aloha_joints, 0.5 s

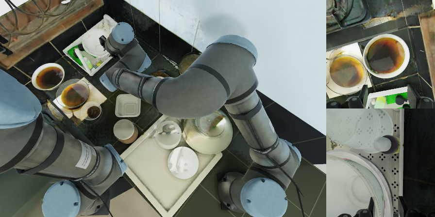R joints -41 -141 -73 -18 91 88, 689 289 68, 39 48 -78, -49 -61 -62, 36. L joints -47 -100 -85 -84 85 282, 523 581 290, 8 -4 -100, 86 51 5, 59. Camera 81 1 761, 37 -1 -93, -1 -100 0
[-0.824, -1.741, -1.479, -1.462, 1.484, 4.925, 0.68, -0.716, -2.457, -1.271, -0.313, 1.595, 1.539, 0.41]

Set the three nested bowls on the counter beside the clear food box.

[-0.824, -1.741, -1.479, -1.462, 1.484, 4.925, 0.67, -0.716, -2.465, -1.263, -0.312, 1.595, 1.539, 0.00]
